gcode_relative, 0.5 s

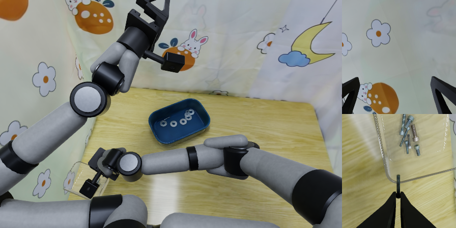R 228 321 90, 9 25 -96, 37 89 26, 5. L 454 143 547, 92 -39 8, 23 34 -91, 89. Camera 9 79 830, 53 4 -84, 8 -100 0

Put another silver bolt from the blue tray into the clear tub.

T1 G91 G1 X-38.7 Y40.7 Z-22.8 A1.3 B-0.7 C5.5 S0.0
T2 G91 G1 X0.0 Y0.0 Z0.0 A0.0 B0.0 C0.0 S89.0
